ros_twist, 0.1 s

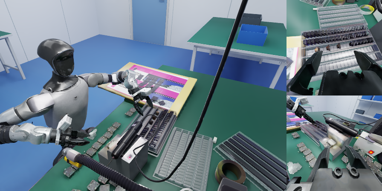R 209 -118 181, 74 59 -31, 65 -75 14, 39. L 309 217 125, 67 -17 -72, -18 -98 6, 81. Camera 641 -440 729, -39 72 -57, 88 47 0

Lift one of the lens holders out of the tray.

right_twist: {linear: {x: 0.005, y: 0.040, z: -0.005}, angular: {x: -0.04, y: -0.07, z: 0.13}}
right_gripper: {position: 0.038}
left_twist: {linear: {x: 0.032, y: -0.020, z: -0.010}, angular: {x: -0.03, y: 0.02, z: 0.04}}
left_gripper: {position: 0.081}
